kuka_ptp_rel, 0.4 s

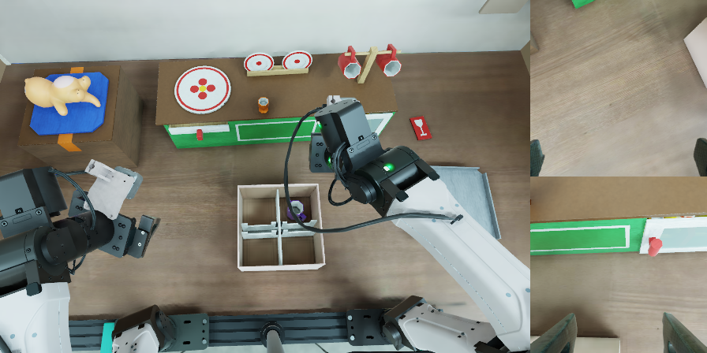R joints 29 81 68 -41 16 25, 348 -109 215, 61 4 -79, -1 -100 -5, 48. L joints 18 57 62 -72 20 39, 213 263 229, 45 -19 -87, -39 -92 0, 92. Camera 68 28 791, 35 -1 -94, -3 -100 0

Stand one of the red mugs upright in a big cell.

R: PTP_REL {A1 -8.14, A2 0.29, A3 -1.41, A4 11.82, A5 -2.84, A6 -8.72}
R: GRIP(48.7)
L: GRIP(92.4)
